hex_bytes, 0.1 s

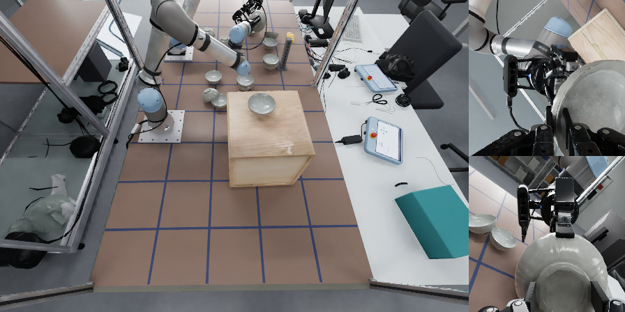R 134 676 1312, 37 26 89, 73 -68 -10, 57. L 127 654 1376, -20 -5 -98, 60 78 -16, 12. Camera 997, 1 88 48, 100 -2 0

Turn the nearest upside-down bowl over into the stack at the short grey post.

80C7FE7F07FB8257EC2747FA7FD7FF7FE8227F0FFB
